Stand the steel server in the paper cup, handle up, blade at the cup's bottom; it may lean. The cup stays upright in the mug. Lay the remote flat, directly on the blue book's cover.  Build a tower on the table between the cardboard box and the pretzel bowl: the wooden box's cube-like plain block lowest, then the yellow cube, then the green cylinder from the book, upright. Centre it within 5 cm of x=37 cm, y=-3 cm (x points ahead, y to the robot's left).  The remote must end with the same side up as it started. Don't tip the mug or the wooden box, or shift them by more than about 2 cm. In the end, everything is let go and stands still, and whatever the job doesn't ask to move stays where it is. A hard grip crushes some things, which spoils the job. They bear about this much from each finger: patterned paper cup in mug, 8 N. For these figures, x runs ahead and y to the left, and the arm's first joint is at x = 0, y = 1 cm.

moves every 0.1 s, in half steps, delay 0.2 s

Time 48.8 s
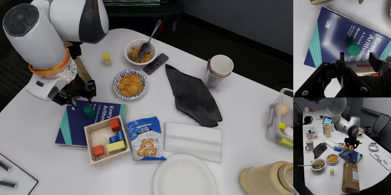C563 R442650319502600497595499530052e449516416

R505542497506504505500
R505538497505504504500
R503532498505506504500
R503528498505506504500
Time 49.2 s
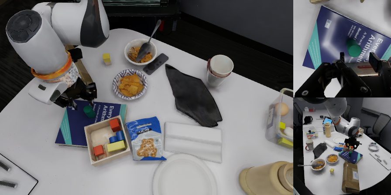C563 R443653318502600498595499530052e449518415

R503526498505506504500
R504526499505506504500
R504526499505506504500
R504524502505504504500
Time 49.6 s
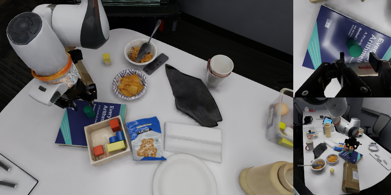C563 R443654318502600498595499530052e449519414

R503516500
R500506500
hold
R498496501
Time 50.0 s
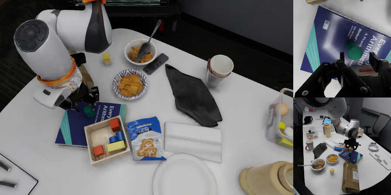C563 R443657318500600500596500528052e450521413

R498496501
R500496503
R501498504
R501498504
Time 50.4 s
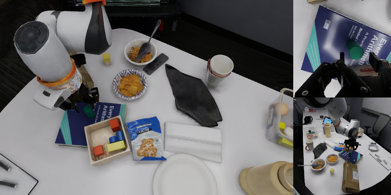C563 R443657318500600500596500528052e451521413

R501498504
R501498504
R501498504
R501498504
R501510504
R502520506
R501522504
R501526502
R499528498
R499530496
R500528493
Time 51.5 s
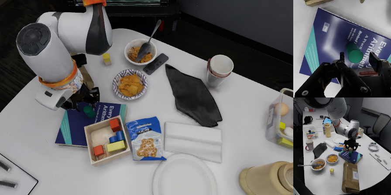C563 R443659319500600502596499528052e451522412

R498528490
R498528487493500500500
R497528485493500500500
R497522485
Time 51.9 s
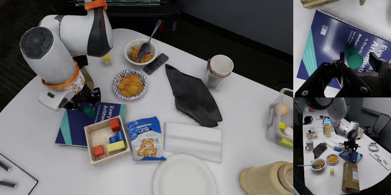C563 R443662320500600503596499528052e450523411

R497518485
R497512485
R497510485
R497510485
